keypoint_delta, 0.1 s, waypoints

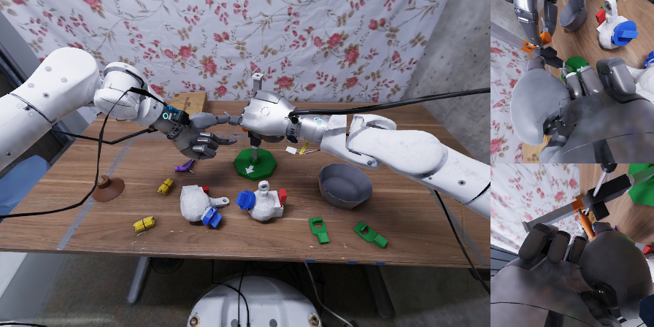R 0 341 454, -23 65 73, 74 60 -30, 14, tips -36 -150 232, -37 -174 233, -13 -138 139, 5 -143 129, 24 -148 124. L -37 369 468, 99 10 13, -9 99 -8, 45, tips -59 142 226, -60 196 227, -25 148 130, -6 152 122, 12 163 111. Camera 538, -1 73 69, 100 1 0

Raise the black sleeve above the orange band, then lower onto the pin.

R497501494509506496489490504t500500500i500500500 L501501500500493501498502499i500500500
